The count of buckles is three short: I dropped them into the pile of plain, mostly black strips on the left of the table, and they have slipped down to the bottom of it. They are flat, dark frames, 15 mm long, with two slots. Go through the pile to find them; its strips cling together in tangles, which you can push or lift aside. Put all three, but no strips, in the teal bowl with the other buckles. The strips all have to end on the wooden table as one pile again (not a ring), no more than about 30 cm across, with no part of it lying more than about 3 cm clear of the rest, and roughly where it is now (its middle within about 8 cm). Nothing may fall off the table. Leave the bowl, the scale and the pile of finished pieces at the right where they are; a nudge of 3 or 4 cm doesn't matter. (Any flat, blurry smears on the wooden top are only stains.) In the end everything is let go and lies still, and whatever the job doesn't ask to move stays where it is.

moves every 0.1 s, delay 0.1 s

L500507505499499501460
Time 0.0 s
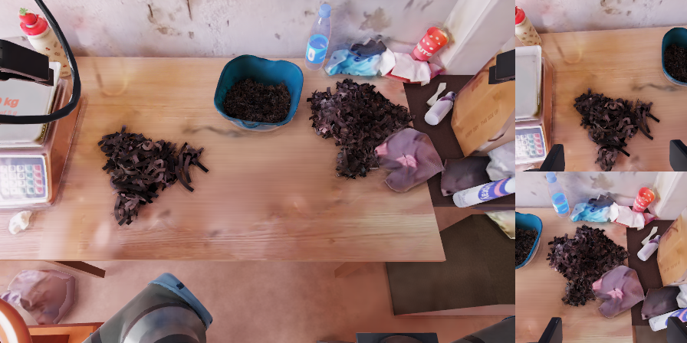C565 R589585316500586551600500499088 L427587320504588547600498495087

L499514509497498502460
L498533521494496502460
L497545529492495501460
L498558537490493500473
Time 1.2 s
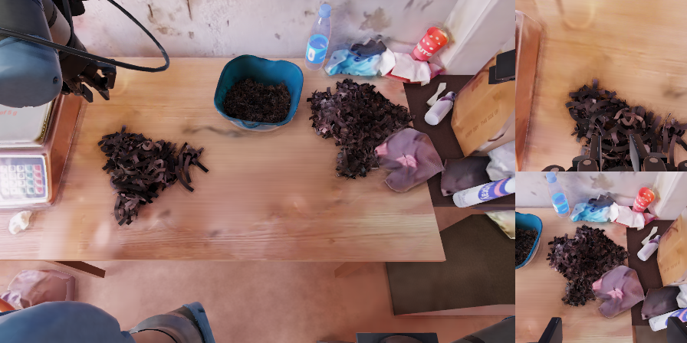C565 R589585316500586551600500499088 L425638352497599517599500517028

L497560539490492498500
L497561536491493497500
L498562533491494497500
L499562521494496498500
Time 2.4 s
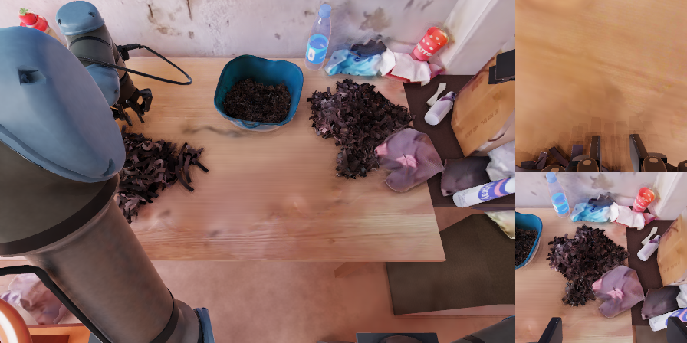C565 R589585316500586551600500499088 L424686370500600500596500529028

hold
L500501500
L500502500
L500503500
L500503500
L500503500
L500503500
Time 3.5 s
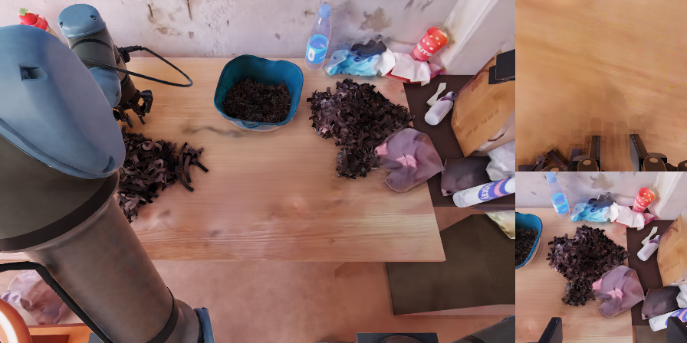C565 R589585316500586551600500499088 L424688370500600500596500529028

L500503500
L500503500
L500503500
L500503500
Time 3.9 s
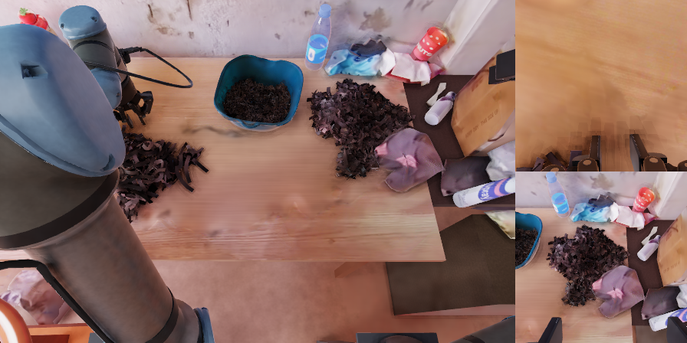C565 R589585316500586551600500499088 L424689370500600500596500529028

L500503500
L500503500
L500503500
L500503500
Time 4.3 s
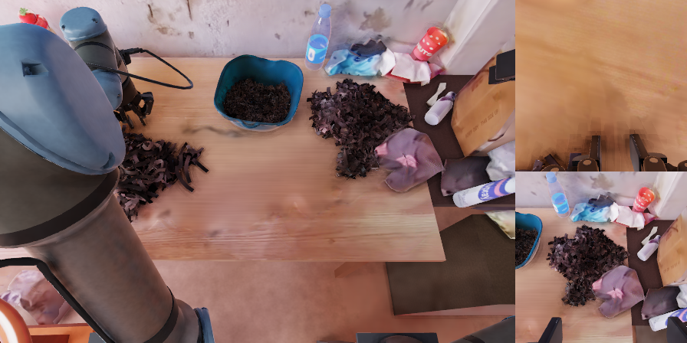C565 R589585316500586551600500499088 L424689371500600500596500529028

L500503500
L500503500
L500503500
L500500500
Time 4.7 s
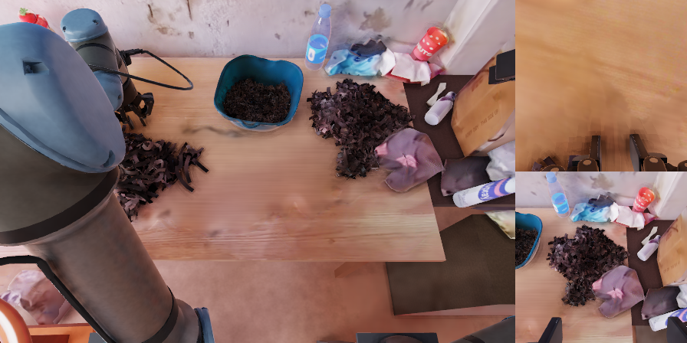C565 R589585316500586551600500499088 L424690371500600500596500529028

hold
L500499499
hold
hold
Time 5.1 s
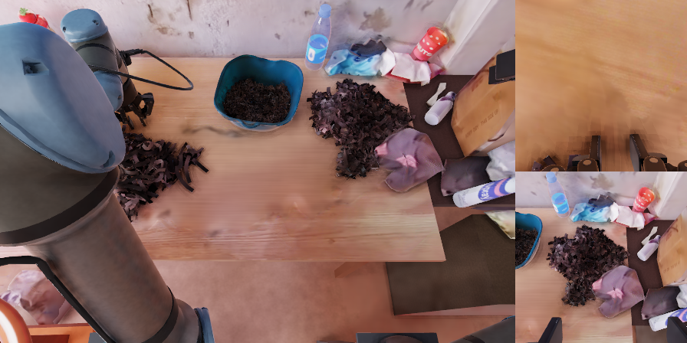C565 R589585316500586551600500499088 L424690370500600500596500529028

hold
L502496494
L505493487
L510494472
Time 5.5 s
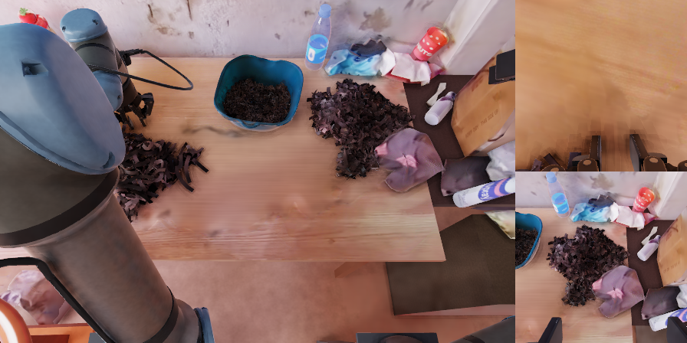C565 R589585316500586551600500499088 L425689369501600500596500529028

L513497462
L515500455
L515500455
L515500455
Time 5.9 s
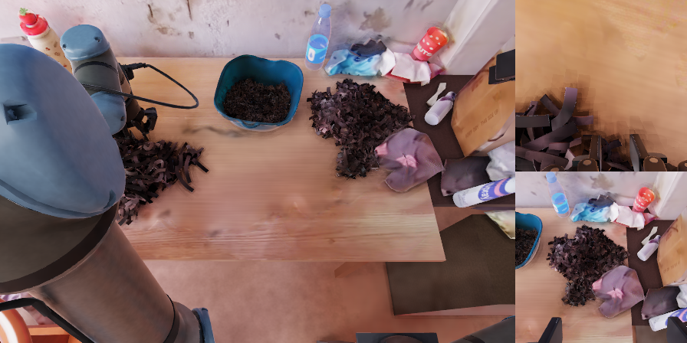C565 R589585316500586551600500499088 L429688356500600500596500529028

L515500454
L515501454
L515501454
L515501454
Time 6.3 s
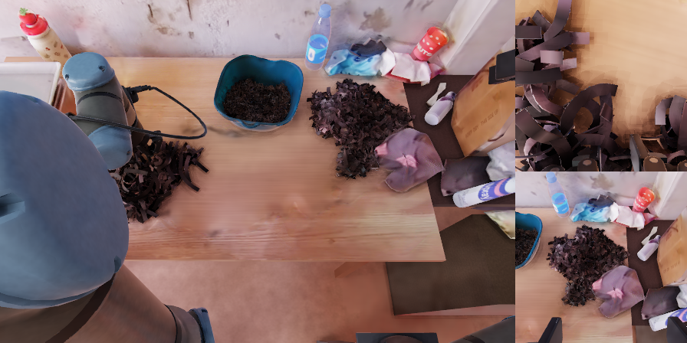C565 R589585316500586551600500499088 L434688339500600500596500529028

L516501453
L513501461
L511501468
L503501491500512500500
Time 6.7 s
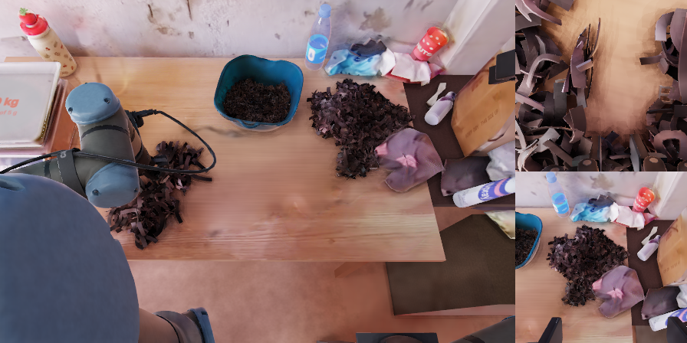C565 R589585316500586551600500499088 L439688324500600500596500529028

L497501509500524500500
L491500528500541501500
L488500536500550501500
L487500540500557500500
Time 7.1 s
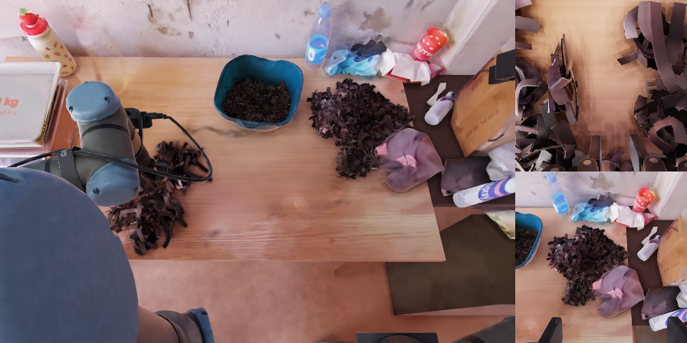C565 R589585316500586551600500499088 L437688328500600500600500495028

L487501540500557500500
L487500539500556500500
L487501539500556500500
L482500534499551500500
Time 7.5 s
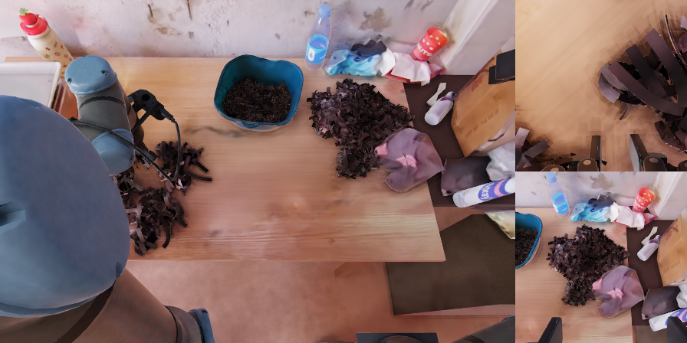C565 R589585316500586551600500499088 L433688343500600501572500430028

L478501529500547500500
L469501511500527500500
L464501497500512500500
L465500489
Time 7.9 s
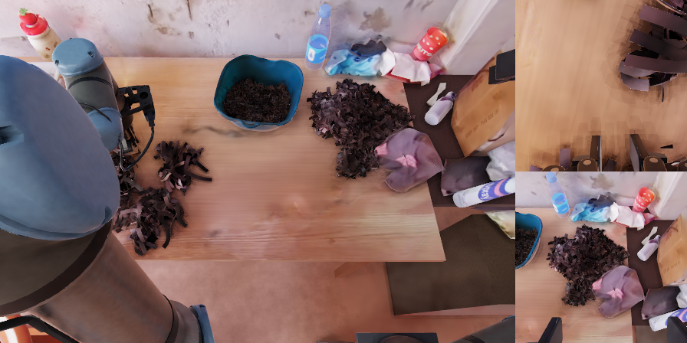C565 R589585316500586551600500499088 L424688351501600500530500404028

L471500490
L492500490
L510500488
L533499482
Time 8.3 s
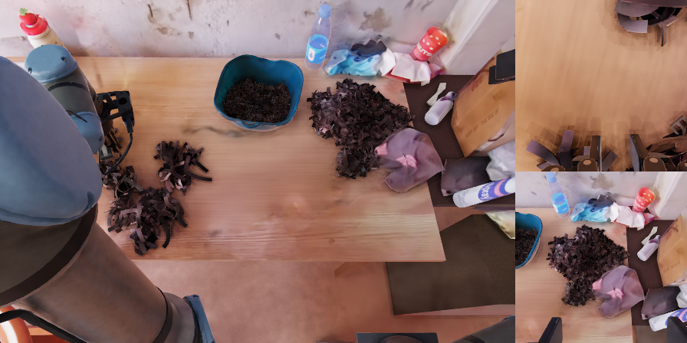C565 R589585316500586551600500499088 L416688347501600500530500404028

L544500476
L538500475
L524500478
L495500482
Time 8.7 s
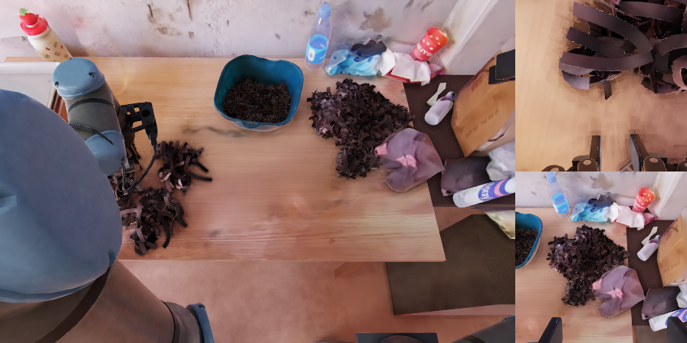C565 R589585316500586551600500499088 L429688339501600500530500404028

L477500484
L468500488
L473500491
L494500498
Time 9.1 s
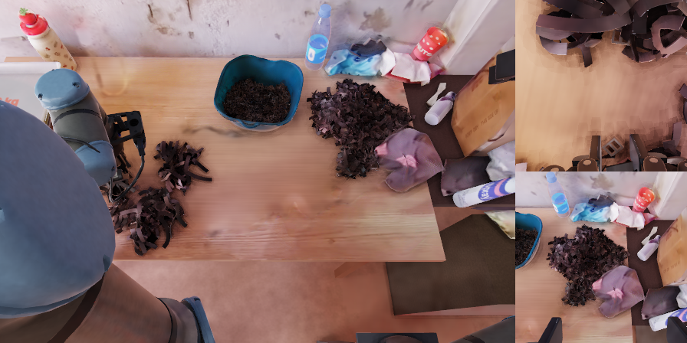C565 R589585316500586551600500499088 L422688334500600500530500404028

L511500504
L532500510
L539500513
L544500514
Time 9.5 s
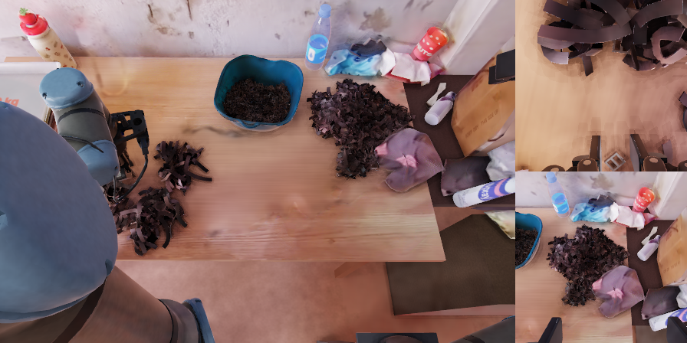C565 R589585316500586551600500499088 L427688335500600500530500404028

L543500514
L543501514
L543501515
L543501515
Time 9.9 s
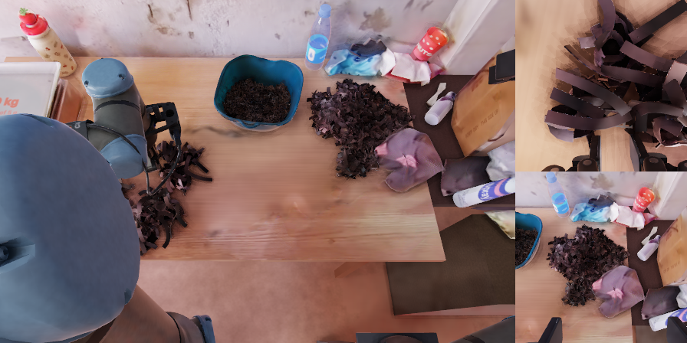C565 R589585316500586551600500499088 L443688340500600500530500404028

L543500514
L531495510
L519490506
L502469500500498500500
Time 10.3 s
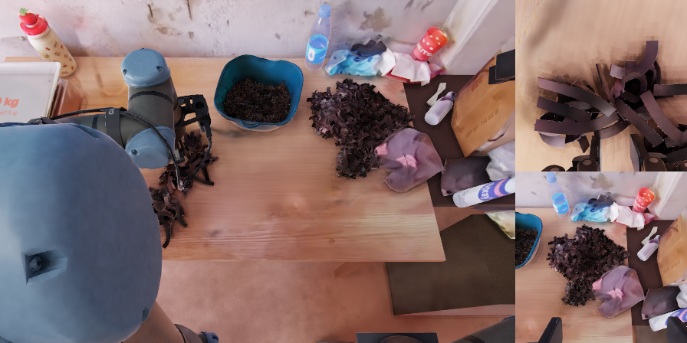C565 R589585316500586551600500499088 L457687344501600500530500404028

L496451497500495500500
L481438489500480500500
L472439483500467500500
L463440477500456501500
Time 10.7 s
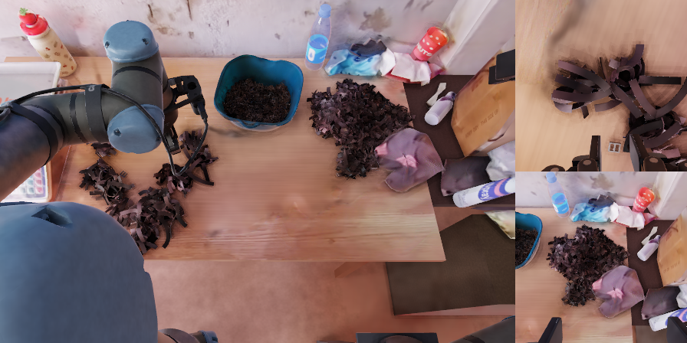C565 R589585316500586551600500499088 L453671342501600499543499410028

L463441477501454501500
L463444477500454501500
L464446478500455500500
L473459483500467500500
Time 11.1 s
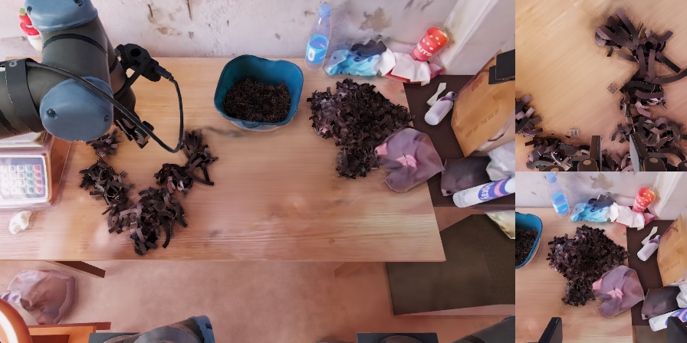C565 R589585316500586551600500499088 L440650334500600500585500448028

L481472488501477500500
L492488495500490500500
L496494498500495500500
hold
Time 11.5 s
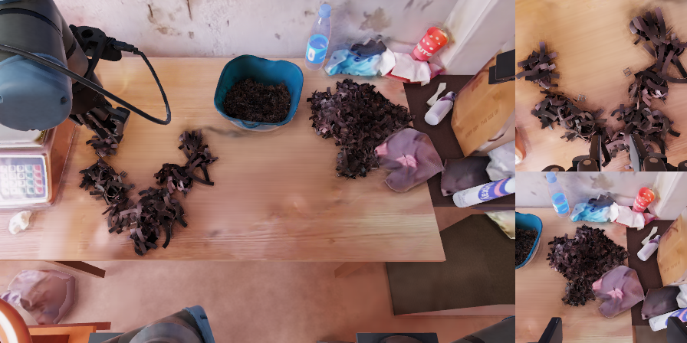C565 R589585316500586551600500499088 L433640330500600500596500473028

hold
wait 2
L501509501500510500500
L501517503500520500500
L502533505500537500500
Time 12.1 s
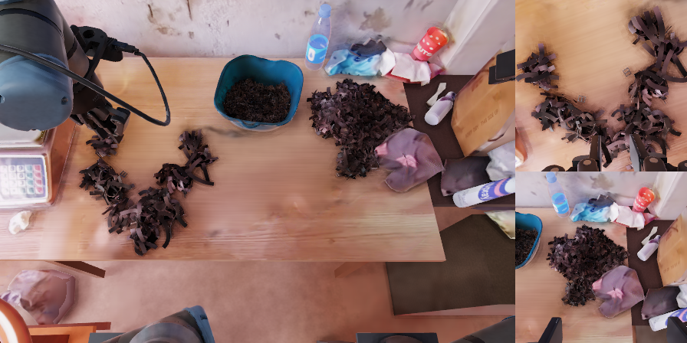C565 R589585316500586551600500499088 L434641330500600500594500467028

L502541507500547500500
L503548507500554500500
L503547507500554500500
L503548507500554500500
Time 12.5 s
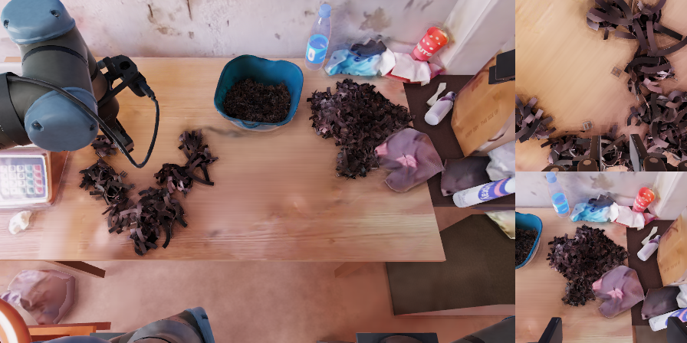C565 R589585316500586551600500499088 L434656333500600500560500420028

L503548507500555500500
L502552506499545500500
L502555504499536500500
L504552502499518500500
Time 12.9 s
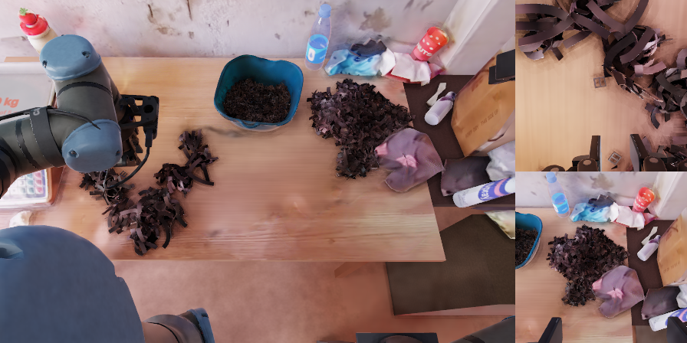C565 R589585316500586551600500499088 L435674335500600500501500400028

L506546499500508500500
L519527496
L530513493
L540502492
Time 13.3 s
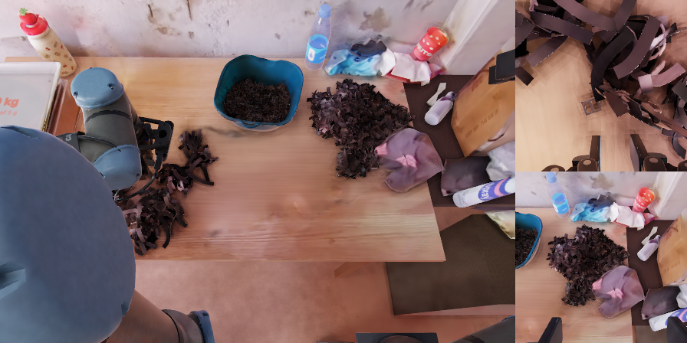C565 R589585316500586551600500499088 L439688335500600500490500401028

L540501492
L534500493
L528499494
L510500501500495500500
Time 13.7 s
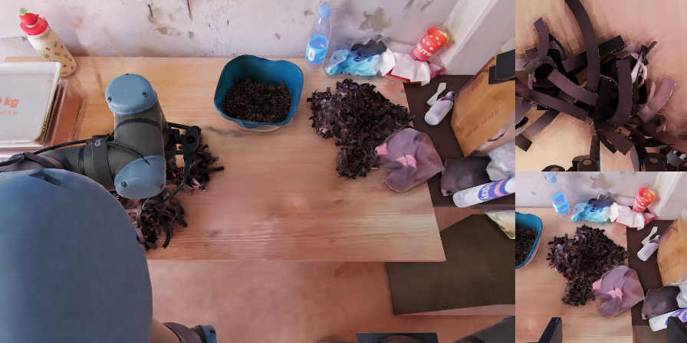C565 R589585316500586551600500499088 L453689332500600500490500401028

L496500508500489500500
L482500517500481500500
L478500520500477500500
L479500519500479500500
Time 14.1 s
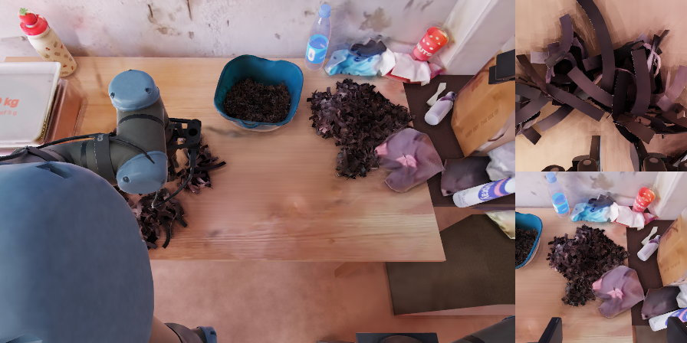C565 R589585316500586551600500499088 L451688335500600500505500400028

L482500515500483500500
L491500508500491500500
L496500503500496500500
hold
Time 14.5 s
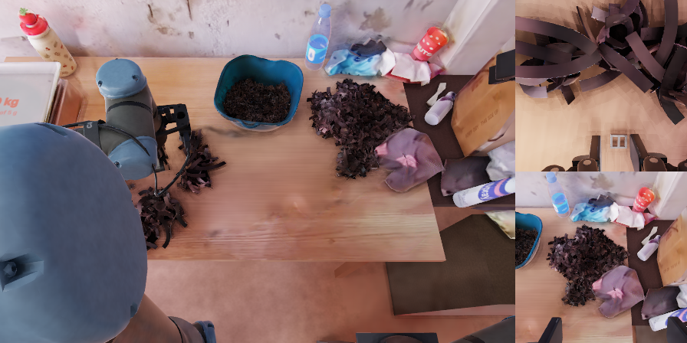C565 R589585316500586551600500499088 L446688340500600500524500403028

hold
L501502500500500500493
L503504499500500500493
L503505499500500500493
L502505499
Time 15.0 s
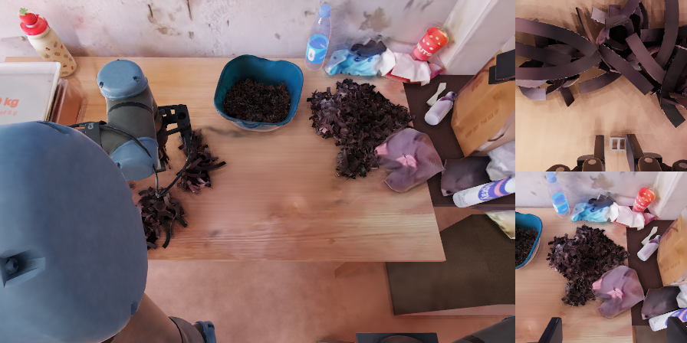C565 R589585316500586551600500499088 L447689340500600500524500403021

L500503500500500500493
L500502500500500500493
L500500500500500500488
L500500499499500500494
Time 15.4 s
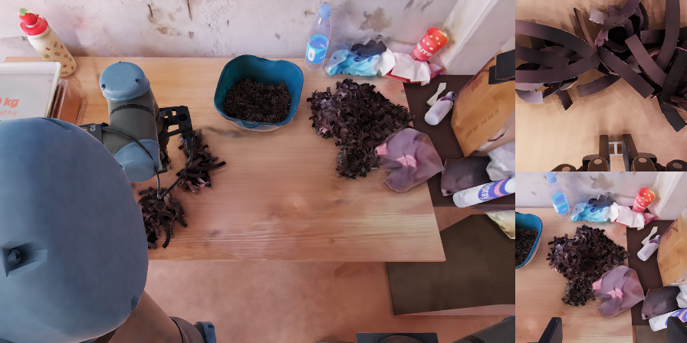C565 R589585316500586551600500499088 L447690340500600500524500403014

L500500499499500500485
L500500500500500500486
L500500501500500500486
hold
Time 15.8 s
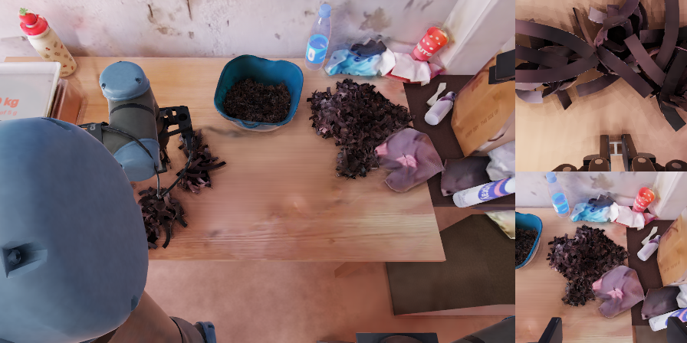C565 R589585316500586551600500499088 L447690339500600500524500403014

hold
hold
hold
L500491500
L500481500
